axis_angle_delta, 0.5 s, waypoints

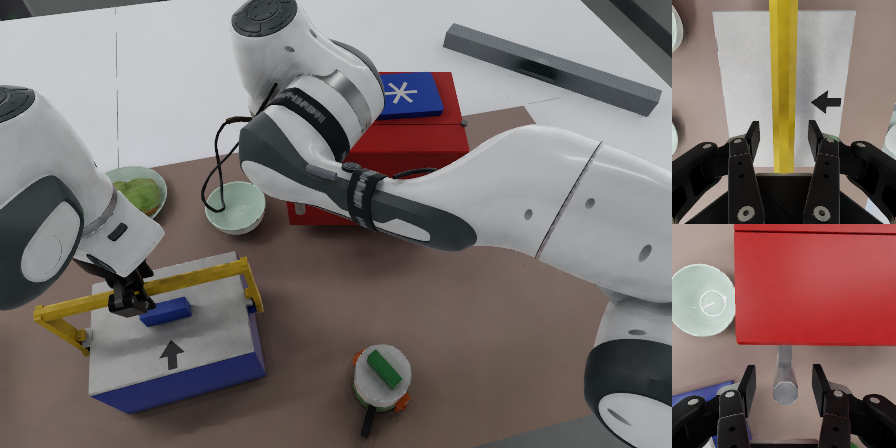R 623 -40 255, 19 -6 -98, -22 -98 1, 50. L 458 214 260, 0 0 -100, -100 -4 0, 51. Camera 135 9 834, 54 -13 -83, -23 -97 0

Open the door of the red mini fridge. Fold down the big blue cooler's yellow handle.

right position: -0.3 -0.1 -0.4; rotation: 0.45 -0.71 -0.54 1.1; gripper: 4.6
left position: 0.0 0.0 -0.5; rotation: 0.15 0.98 -0.12 0.1; gripper: 4.6
